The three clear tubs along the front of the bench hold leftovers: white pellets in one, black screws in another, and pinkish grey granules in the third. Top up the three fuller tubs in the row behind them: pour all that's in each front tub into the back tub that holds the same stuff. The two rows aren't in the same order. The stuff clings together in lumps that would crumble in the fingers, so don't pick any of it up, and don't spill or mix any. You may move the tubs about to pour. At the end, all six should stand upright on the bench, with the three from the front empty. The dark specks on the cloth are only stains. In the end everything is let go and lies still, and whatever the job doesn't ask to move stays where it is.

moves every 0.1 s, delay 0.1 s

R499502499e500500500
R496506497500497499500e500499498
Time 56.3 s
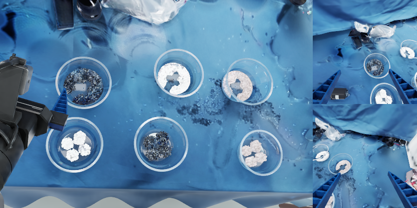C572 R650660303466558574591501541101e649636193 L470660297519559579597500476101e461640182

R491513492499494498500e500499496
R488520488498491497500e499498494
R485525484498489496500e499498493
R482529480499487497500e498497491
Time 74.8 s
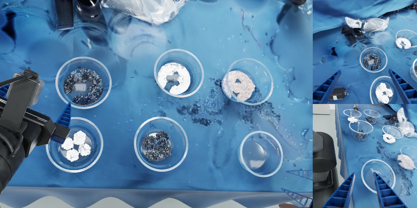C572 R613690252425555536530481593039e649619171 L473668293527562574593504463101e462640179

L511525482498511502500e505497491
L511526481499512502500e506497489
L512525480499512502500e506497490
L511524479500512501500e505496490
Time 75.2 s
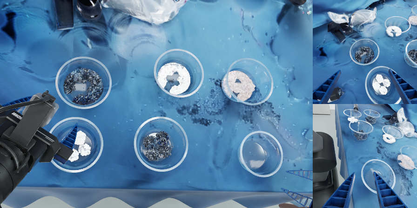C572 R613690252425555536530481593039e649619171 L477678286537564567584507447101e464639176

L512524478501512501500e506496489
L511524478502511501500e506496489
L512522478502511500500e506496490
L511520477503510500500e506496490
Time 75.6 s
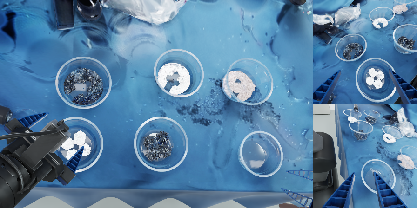C572 R613690252425555536530481593039e649619171 L482687277547563561572511432101e466637172

L511519477504510500500e506495490
L510518478504509500500e506495490
L509516479504507500500e506496491
L508515480504506500500e506495491
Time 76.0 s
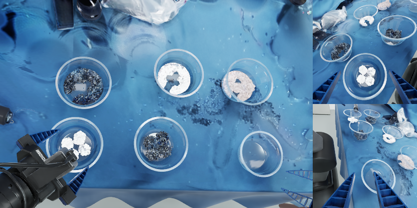C572 R613690252425555536530481593039e649619171 L487694268556560558561517423101e469635168

L508513481504506500500e505495492
L507511483505505500500e505496493
L505510484504504501500e506496493
L504510485503503501500e505496494
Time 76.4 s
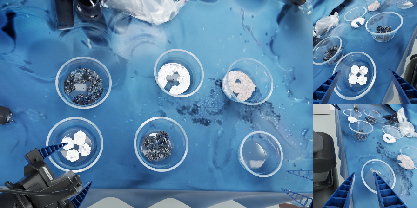C572 R613690252425555536530481593039e649619171 L490699261560556557554524419101e471634165

L504507488503502500500e504497495
L503506490503501500500e503497496
L502504493e502498497
L501503495e501499498
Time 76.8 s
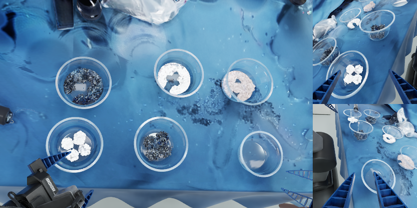C572 R613690252425555536530481593039e649619171 L491701257562554558551529419101e472632163

L501501498e500500500
L500501499
hold
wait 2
L504508505500501500460
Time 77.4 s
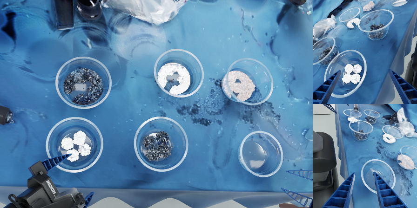C572 R613690252425555536530481593039e649619171 L491702256562554558551528419101e472632163

L507515510500501500460
L510516514501500500460
L509515513501500500471
L508512510501501500484
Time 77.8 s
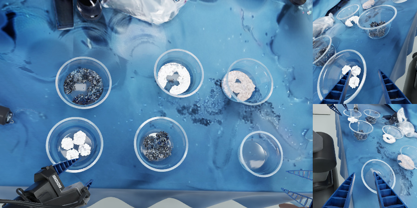C572 R613690252425555536530481593039e649619171 L494708259562554557551529419051e473636166

L504506507501501500495
L503506506
L504507506
L505506506
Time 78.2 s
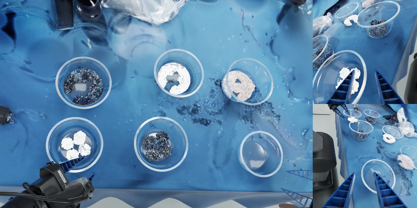C572 R613690252425555536530481593039e649619171 L496711262562553557550529419041e473639169

L503505505
L502504504
L502504504
L503503504
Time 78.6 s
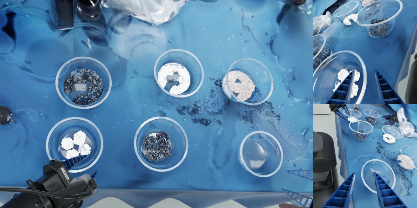C572 R613690252425555536530481593039e649619171 L497713263562553557550529418041e474640171

L503503504e496500502
L502503503e495499502
L501502501500500500460
L500500501500500500460
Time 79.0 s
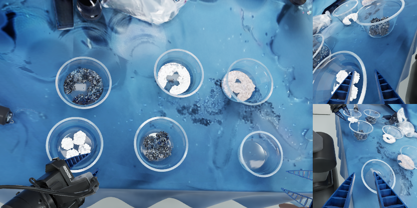C572 R613690252425555536530481593039e649619171 L498714264562553557550529419034e473640171

L500500501500500500474
L500500501500500500493
L500501501500500501493
L500501500500500501493
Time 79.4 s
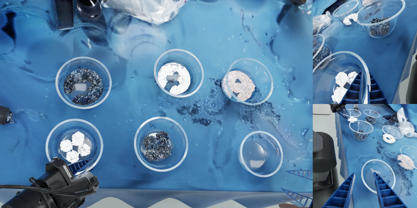C572 R613690252425555536530481593039e649619171 L498714265562553558550529419008e473640171

L500486500
L500472499499500500494
L500456499497499499494
L500446500496499498494
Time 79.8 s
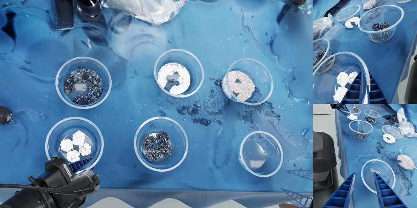C572 R613690252425555536530481593039e649619171 L498706265562554557551527418007e471637169

L510450505493498495494
L521458508488496492494
L516476506493499495494
L506491502
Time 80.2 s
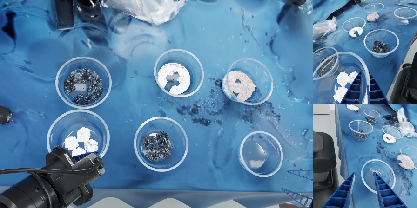C572 R613690252425555536530481593039e649619171 L503688267564556553557512419007e465631167

L500499500
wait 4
L510495505497499498494
L521491509494498496494
L529490513494500496494
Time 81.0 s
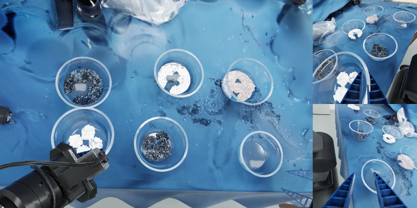C572 R613690252425555536530481593039e649619171 L506686268565556551558507419007e463632169

L532492515494500496494
L533492517495500495494
L523494511497501496494
L522494511497501497494
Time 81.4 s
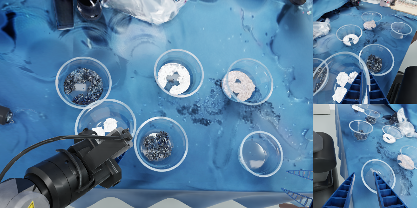C572 R613690252425555536530481593039e649619171 L518684273568557547559496419007e463638177

L528495514495500497494
L534493517495501496494
L523495512497501497494
L522495512497500497494
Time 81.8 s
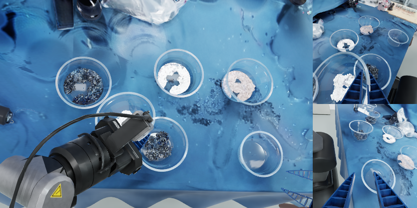C572 R613690252425555536530481593039e649619171 L528682279571557542558488419007e465645187

L528496514495500496494
L534494517496501495494
L522496511497500497494
L522496511497500497494
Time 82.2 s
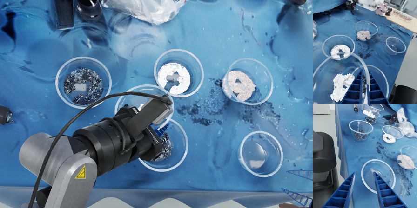C572 R613690252425555536530481593039e649619171 L539680284573556539557480421007e469650196

L528497514496499496494
L534494517496499495494
L522496511497499497494
L522496511497499496494e501502520
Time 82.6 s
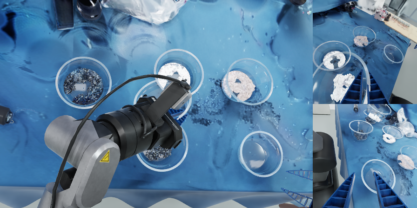C572 R613690252425555536530481593039e649619171 L549679289576554537557473423007e475654205

L527498514495498495494e503502526
L532496517495499495494
L522496511497499497494
L522496512496499496494
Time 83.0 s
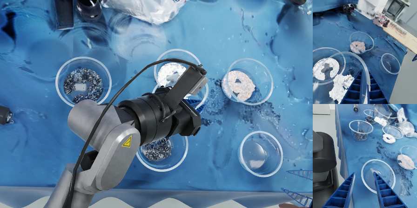C572 R613690252425555536530481593039e649619171 L559677295578552536557464426007e479655214

L527497516494498495494e505498527
L532495519494498494494e504497531
L521498511497499496494
L520496513494498493494
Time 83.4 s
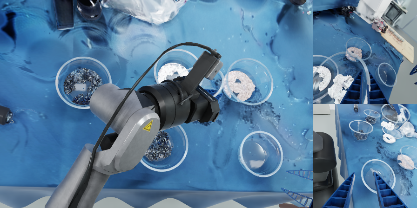C572 R613690252425555536530481593039e649619171 L570676301580549534557455431007e482655223

L525496519490496490494e507495525
L521494519493497492494e500493525
L506498513492498492494
L498497514489495488494
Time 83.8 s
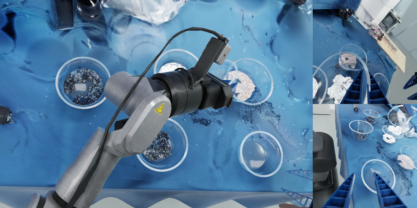C572 R613690252425555536530481593039e649619171 L578675307585543532553441439007e484653231

L491499516488494486494
L490501515488494485494e490496506
L487504516488494485494e488495506
L486506513489495486494
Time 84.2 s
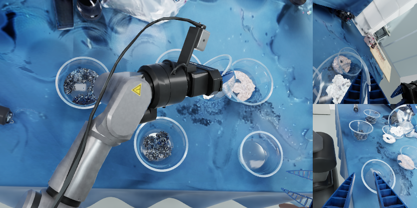C572 R613690252425555536530481593039e649619171 L575674313590530532542421455007e483653233

L485505514488494486494
L485504514488494485494
L484504513489494484494
L484502512489494484494e500498505
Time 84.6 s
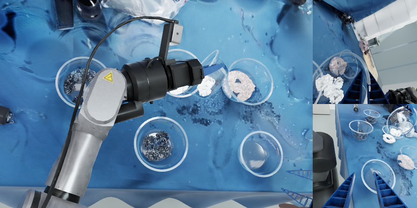C572 R613690252425555536530481593039e649619171 L569676318592515535526408472007e484652234

L490501508493496491494e493497506
L491503506495498494494
L491500506495498491494
L490500507494497491494
